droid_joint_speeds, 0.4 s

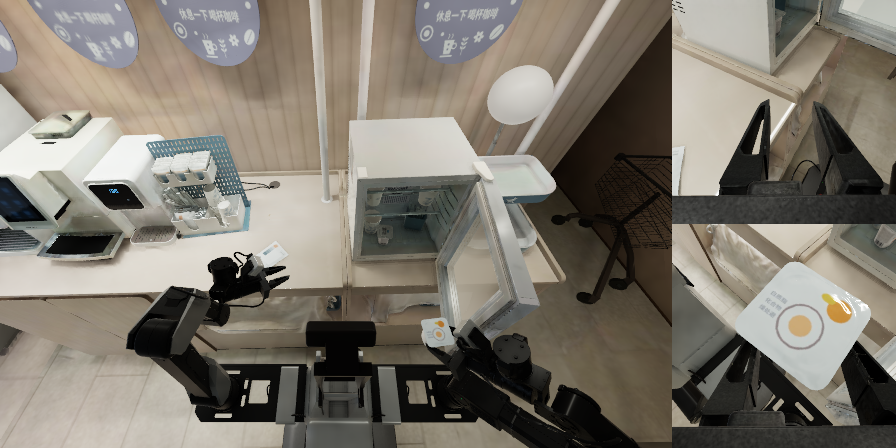R joints 45 35 -40 40 0 -1, 88 -243 279, 62 59 -52, 69 -72 2, 56. L joints -5 100 -19 -56 -53 16, 297 166 233, 49 -83 -27, -86 -51 1, 30. Camera -113 -4 965, 64 1 -77, 0 -100 -2

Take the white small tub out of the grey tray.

[-0.02, 0.78, 0.66, -1.41, -0.07, 0.05, 0.63, 0.00, 0.00, 0.00, 0.00, 0.00, 0.00, 0.67]
